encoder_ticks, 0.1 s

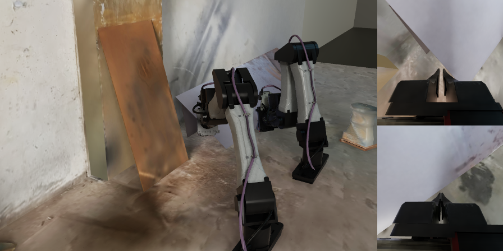R joints -40 113 17 77 1 -1, 287 -471 4, 72 -61 -33, -64 -76 1, 0. L joints -48 133 86 19 2 3, 407 -224 42, 57 -67 -47, -77 -63 -4, 8. Camera -260 922 631, 50 -78 -39, -84 -54 -1
1594,3336,2239,2929,2055,2040,0,1500,3557,3025,2261,2066,2084,8

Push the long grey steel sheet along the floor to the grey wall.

1601,3335,2249,2920,2034,2044,0,1500,3531,3011,2259,2060,2079,11
